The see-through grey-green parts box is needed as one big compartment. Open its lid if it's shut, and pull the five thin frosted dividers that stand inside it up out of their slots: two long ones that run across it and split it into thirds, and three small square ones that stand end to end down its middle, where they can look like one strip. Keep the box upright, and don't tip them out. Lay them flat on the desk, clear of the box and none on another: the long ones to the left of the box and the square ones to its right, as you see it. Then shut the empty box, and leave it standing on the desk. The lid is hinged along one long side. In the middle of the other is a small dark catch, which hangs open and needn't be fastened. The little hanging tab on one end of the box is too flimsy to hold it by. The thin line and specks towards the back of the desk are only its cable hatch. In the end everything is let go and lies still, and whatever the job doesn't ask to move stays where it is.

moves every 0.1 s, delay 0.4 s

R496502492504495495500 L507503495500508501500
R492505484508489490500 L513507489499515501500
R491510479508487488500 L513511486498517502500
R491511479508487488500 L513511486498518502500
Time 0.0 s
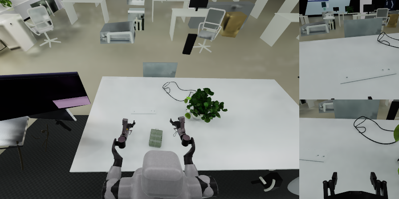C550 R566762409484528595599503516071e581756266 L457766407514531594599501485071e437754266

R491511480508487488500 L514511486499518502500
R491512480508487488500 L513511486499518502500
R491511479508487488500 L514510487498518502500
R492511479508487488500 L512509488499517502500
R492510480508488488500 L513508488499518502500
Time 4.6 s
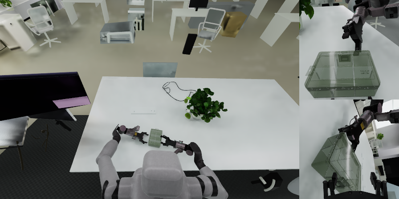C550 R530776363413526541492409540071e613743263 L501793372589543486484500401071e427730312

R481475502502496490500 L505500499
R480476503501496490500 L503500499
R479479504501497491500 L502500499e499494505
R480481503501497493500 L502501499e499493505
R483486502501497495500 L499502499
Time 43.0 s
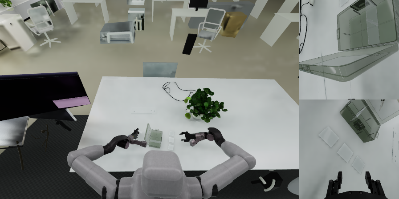C550 R578779369423560521470437571050e635689296 L478784384539565565486574434001e397698302

L501511499
L501509499
L501509499
L501509499
L501506498500500500528
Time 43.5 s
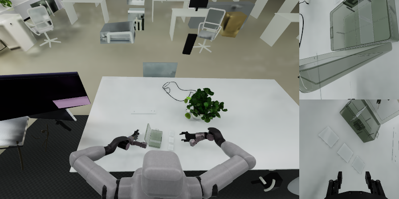C550 R578779369423560521470437571050e635689296 L478789384539565565486574434001e398701303

L501502498500500500528
L501502498500500500522
L501502498500500500505
L500502498
L501501498
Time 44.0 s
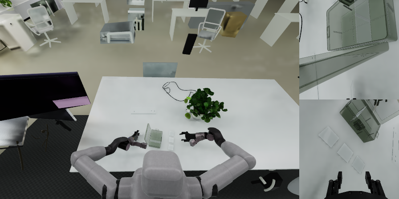C550 R578779369423560521470437571050e635689296 L478791384539565565486574434023e399703303

L501501499
hold
hold
hold
hold
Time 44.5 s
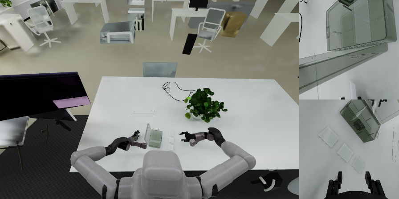C550 R578779369423560521470437571050e635689296 L478792383539565565486574434028e398702302

hold
L499488491498500500500
L498476482497500500500
L503459488493500501500
L508449496490500502500
L514437505491501501500
L514438504490500501500
L516441504490500502500
L520444503490501502500e510484517
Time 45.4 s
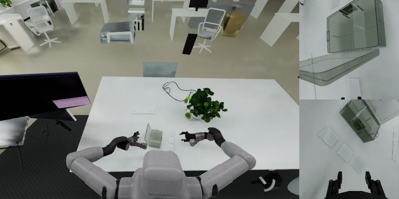C550 R578779369423560521470437571050e635689296 L479780377537574557485565426028e396696301

L526458499490501502496e516489523
L530470497490500501500
L525482496492501501500
L526489496493501501500
L531496491490500502500
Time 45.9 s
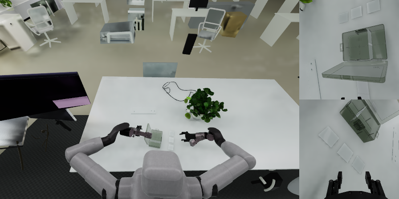C550 R578779369423560521470437571050e635689296 L487755376534586539483546413027e400686307

L536497489489501502500
L535500490490501502500
L535504490490500502500
L531505490490500502500
L526514492491500501500
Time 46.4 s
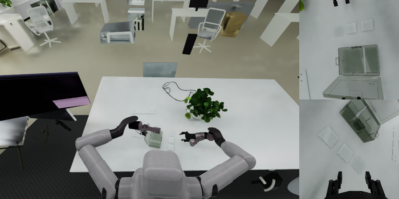C550 R578779369423560521470437571050e635689296 L502752371531593522481528406025e411684320

L522524494492500501500
L516523494493500501500
L511526495495500501500
L509532497496500501500
L508535496495500501500
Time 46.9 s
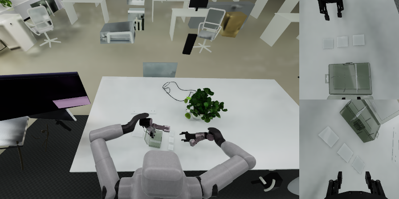C550 R578779369423560521470437571050e635689296 L516757367528596507480513403025e425685329

L505522498497500500500
L503517499498500500500
L503517499498500500500
L504518498498500501500
L503514499498500501500
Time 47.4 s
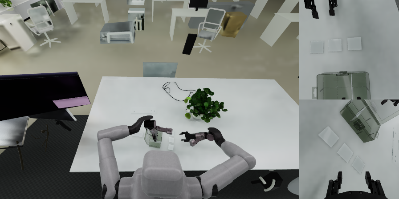C550 R578779369423560521470437571050e635689296 L520771365526596499480505402025e433692332

L503511499
L501509500
L502508499499500500500
L502507499
L502507499499500500500
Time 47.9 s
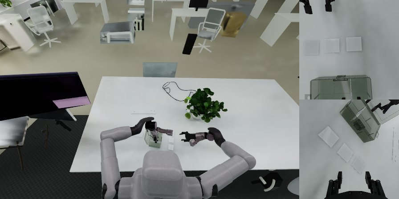C550 R578779369423560521470437571050e635689296 L522778364525597497480502402025e436696332

L501507500
L501505500
hold
hold
hold
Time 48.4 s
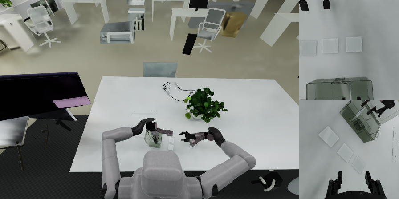C550 R578779369423560521470437571050e635689296 L523782364525597496480501402025e438698333

hold
L500508500
L500516500
L499521499499500500500
L499521499
L499513500499500500476
L500505499499500500476
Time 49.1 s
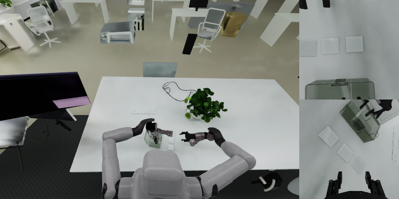C550 R578779369423560521470437571050e635689296 L523785364525597496480501402025e438699332

L501500500500500500486
hold
hold
hold
L500493499
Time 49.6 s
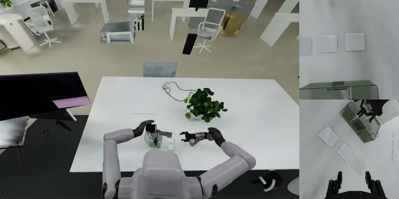C550 R578779369423560521470437571050e635689296 L523791364526597495480500402001e439702332

L500487499
L500477501
L500471502
L500465502
L500463502
L500476503
L500491503
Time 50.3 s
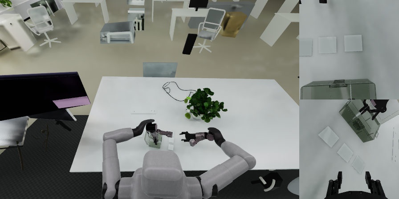C550 R578779369423560521470437571050e635689296 L523784364525597495480500402001e438699332

L499498500
hold
hold
hold
hold
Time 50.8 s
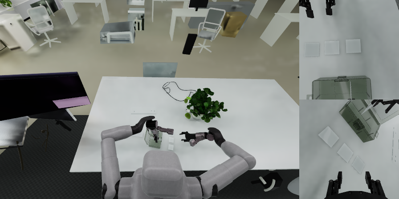C550 R578779369423560521470437571050e635689296 L523775364525597495480500402001e436692333

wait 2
L501476500506500499500
L503451501513500498500
L504439502517501496500
L503441501517501496500
L490453501516501497500
L480463501516501497500
L469481501513500497500
L465493500511500498500
L462500499509499498500
